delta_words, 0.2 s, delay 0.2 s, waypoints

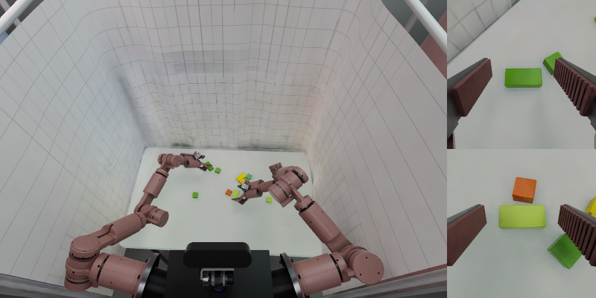R 57 1300 576, -58 79 20, 33 0 94, 73. L -110 1269 760, 56 73 40, 57 0 -82, 66. Camera 1340, -1 83 55, 100 1 0

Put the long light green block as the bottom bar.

R down 5 tipaway 0 close 1 L right 0 tipaway 0 open 1
